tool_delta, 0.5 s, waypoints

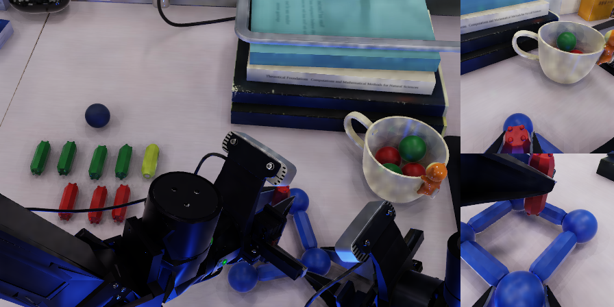R 102 590 325, -74 37 56, 61 2 79, 34. L 55 538 379, 65 34 68, 73 -3 -68, 17. Camera 609, 0 77 64, 100 0 0

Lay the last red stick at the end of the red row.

R500503500498500501466 L489466480511459480483
